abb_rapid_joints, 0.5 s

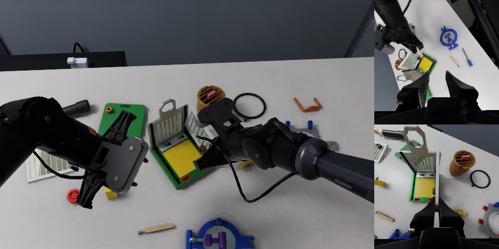R joints 39 101 -60 -1 17 3, 369 -72 108, 50 29 -81, 49 -87 -1, 6. L joints -32 87 -70 -26 63 109, 271 92 203, 13 -49 -86, -79 47 -39, 37. Camera -8 16 719, 59 -4 -81, -6 -100 0
T_ROB_R: MoveAbsJ [38.6,101.1,-59.6,-0.8,17.3,2.8], vmax, fine, tool0;
T_ROB_R: g_MoveTo 5.7;
T_ROB_L: MoveAbsJ [-32.3,86.7,-69.8,-26.1,63.4,109.2], vmax, fine, tool0;
T_ROB_L: g_MoveTo 37.5;

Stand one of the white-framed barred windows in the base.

T_ROB_R: MoveAbsJ [38.6,101.8,-59.3,-1.0,16.7,2.7], vmax, fine, tool0;
T_ROB_R: g_MoveTo 0.0;
T_ROB_L: g_MoveTo 38.0;
